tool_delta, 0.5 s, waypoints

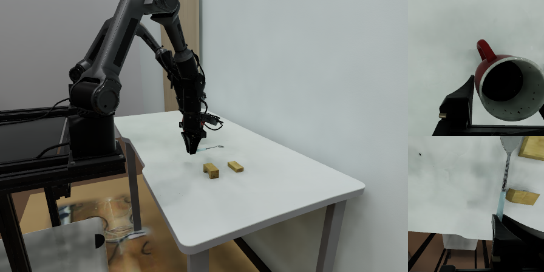R -41 318 805, -3 100 -3, 53 -1 -85, 11. L -54 297 1066, 27 96 9, 28 2 -96, 91. Camera 389, 0 32 95, 100 0 0

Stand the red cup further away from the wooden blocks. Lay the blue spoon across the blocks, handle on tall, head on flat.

R519564510501491517494 L513470489510504466479
